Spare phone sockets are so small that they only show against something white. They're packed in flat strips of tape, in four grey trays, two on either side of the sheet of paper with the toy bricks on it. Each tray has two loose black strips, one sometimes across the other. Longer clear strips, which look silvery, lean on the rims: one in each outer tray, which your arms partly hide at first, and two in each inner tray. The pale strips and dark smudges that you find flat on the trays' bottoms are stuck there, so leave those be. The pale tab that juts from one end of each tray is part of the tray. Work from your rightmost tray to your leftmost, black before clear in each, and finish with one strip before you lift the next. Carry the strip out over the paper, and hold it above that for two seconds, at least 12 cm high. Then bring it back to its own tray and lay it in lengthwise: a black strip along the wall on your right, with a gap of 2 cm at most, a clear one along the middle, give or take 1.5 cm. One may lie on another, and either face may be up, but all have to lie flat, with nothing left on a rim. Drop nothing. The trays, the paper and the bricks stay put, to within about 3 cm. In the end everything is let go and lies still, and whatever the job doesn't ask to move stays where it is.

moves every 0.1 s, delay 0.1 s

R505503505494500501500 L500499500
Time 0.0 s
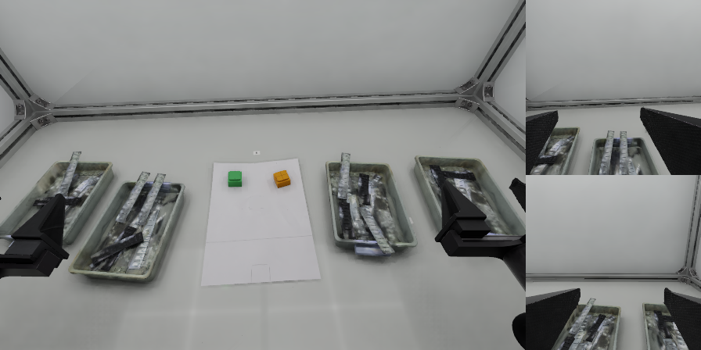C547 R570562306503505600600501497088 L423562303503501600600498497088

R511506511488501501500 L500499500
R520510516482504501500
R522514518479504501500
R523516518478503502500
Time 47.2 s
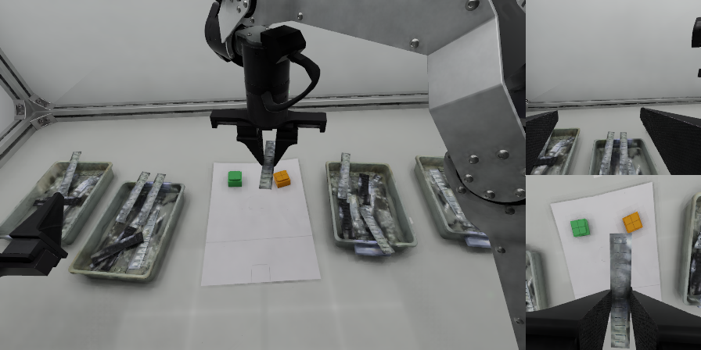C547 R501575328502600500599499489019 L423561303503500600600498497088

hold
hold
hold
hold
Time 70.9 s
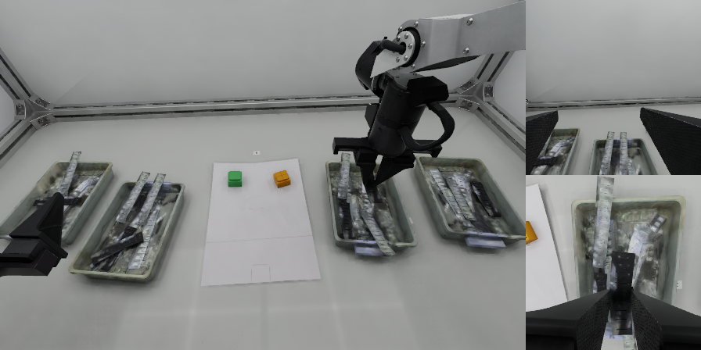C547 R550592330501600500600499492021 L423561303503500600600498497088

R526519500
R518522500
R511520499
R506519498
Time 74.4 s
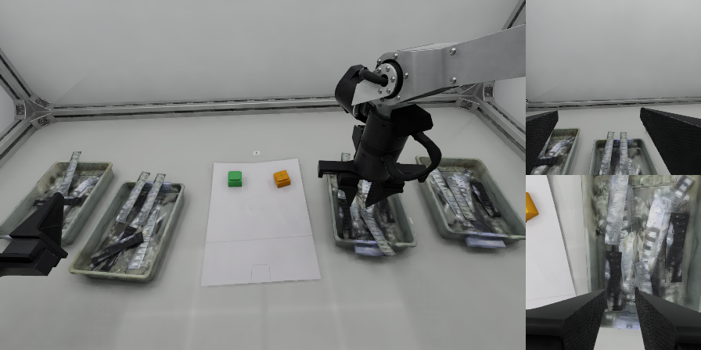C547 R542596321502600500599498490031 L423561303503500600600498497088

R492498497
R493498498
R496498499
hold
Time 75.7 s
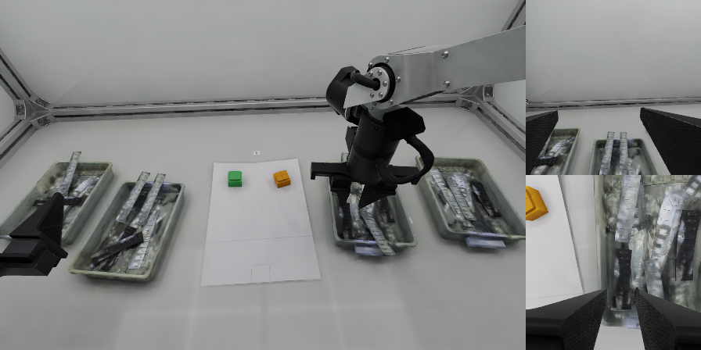C547 R539597321501600502600499490031 L423561303503500600600498497088

R503520498
R502517498
R502514499
R502513498
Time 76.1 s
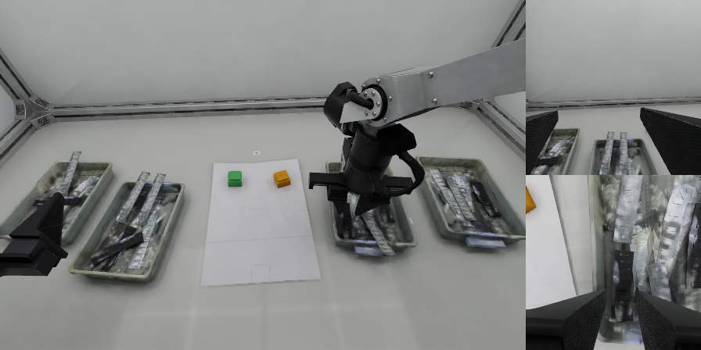C547 R539603321501600502600499490031 L423561303503500600600498497088

R501512499
R502511498499499500500
R502510499
R502508498
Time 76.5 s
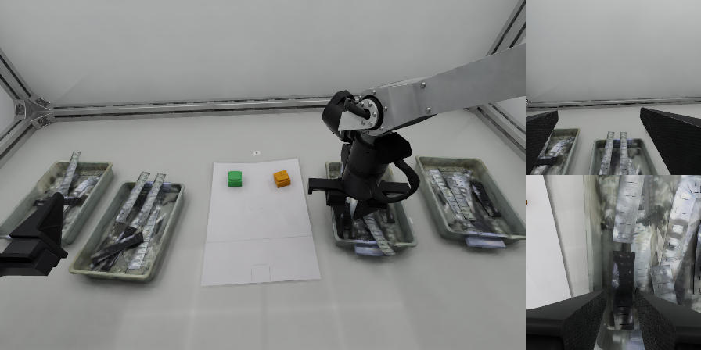C547 R539606321501600502600499491031 L423561303503500600600498497088

R501507499
R501505499499499500481
R501504499499499500481
R501503499499499500489
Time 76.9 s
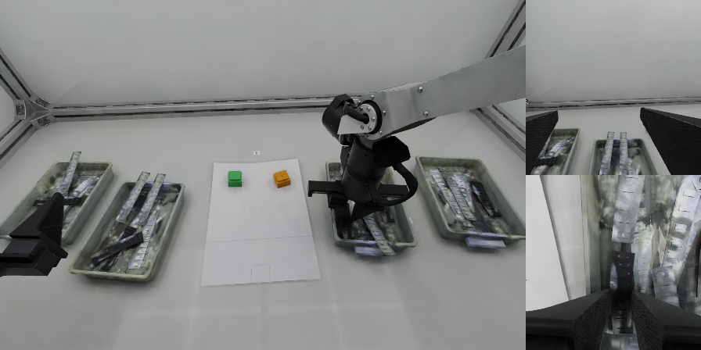C547 R539607321501600502600499491022 L423561303503500600600498497088

R501503499499499500492
R501503499499500500492
R501503499499500500492
R501502499
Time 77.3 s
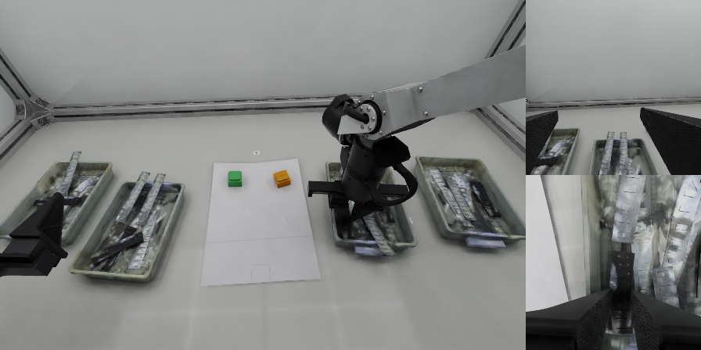C547 R539607321501600502600500492021 L423561303503500600600498497088

R501502499
R501502499
R501502499
R501502499
R501502499
R501502499
R501502499
R501493499
R501483499
R494466501
R485453507
R474457511503500501490
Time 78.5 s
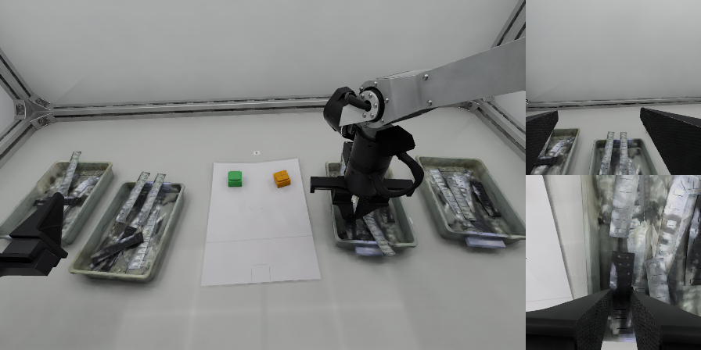C547 R539601320502600498600498492021 L423561303503500600600498497088

R468468511503500501490
R466476509
R467480508
R467481508
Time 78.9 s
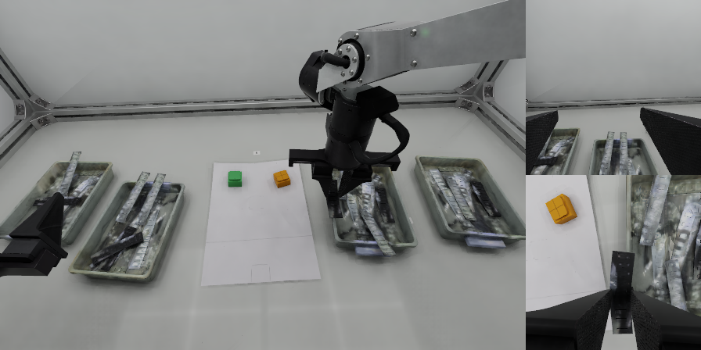C547 R528590323501600500600499491021 L423561303503500600600498497088

R467481508
R467481508
R467481508
R469483507
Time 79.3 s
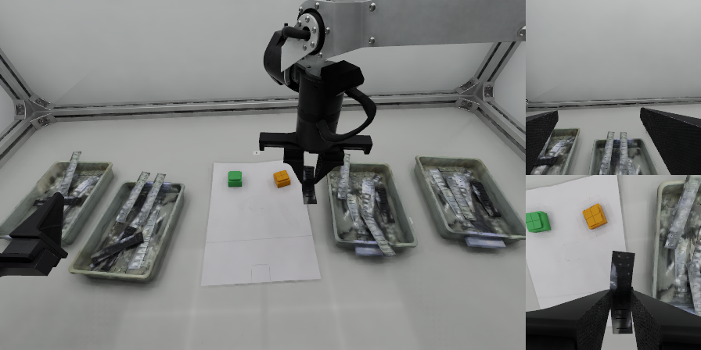C547 R517583326501600500600499491021 L423561303503500600600498497088

R473485506
R478488504
R486492503
R489493502
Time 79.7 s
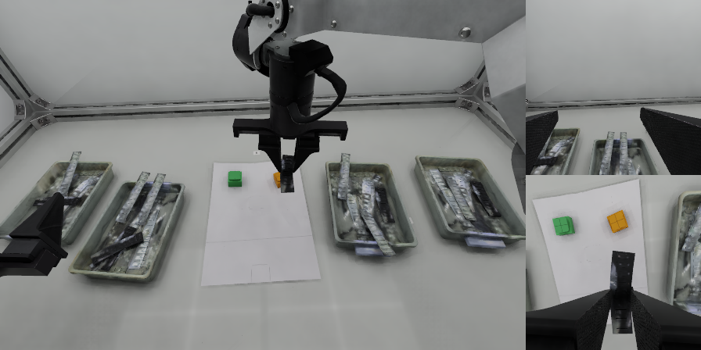C547 R508579328501600500600499492021 L423561303503500600600498497088

R490492502
R489492502
R490493501
R491493501
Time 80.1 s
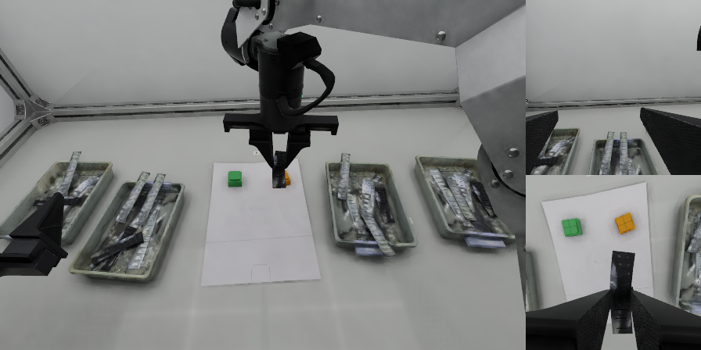C547 R505577329501600500600499492021 L423561303503500600600498497088

R491493501
R491493501
R492494500
R495495500
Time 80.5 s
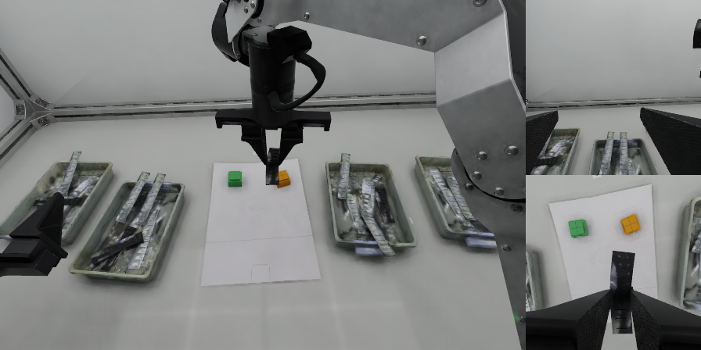C547 R502576329501600500600499492021 L423561303503500600600498497088

R497496500
R499497499
R499497499
R499496499
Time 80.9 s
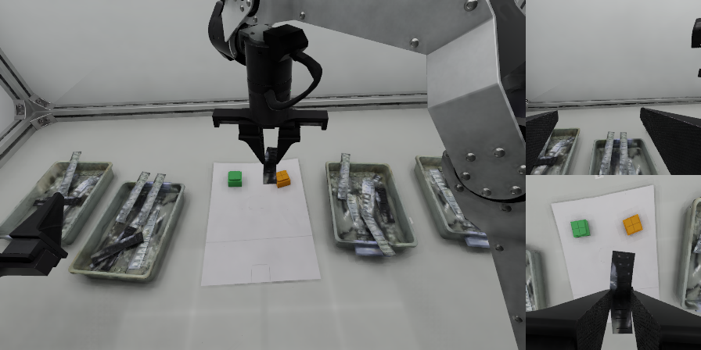C547 R502575329501600500600499492021 L423561303503500600600498497088

R499496499
R499497499
R499497500
R500498500
hold
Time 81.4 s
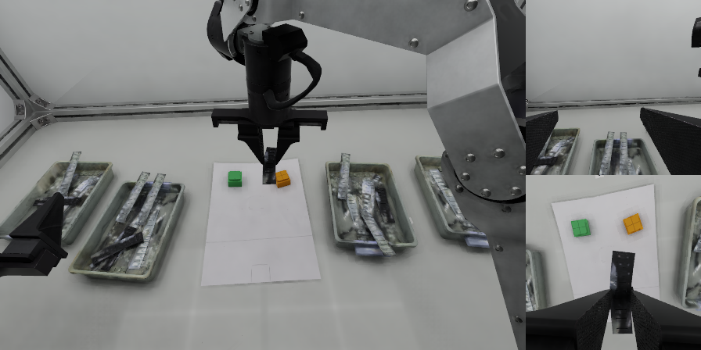C547 R501575329501600500600499492021 L423561303503500600600498497088

hold
hold
hold
hold
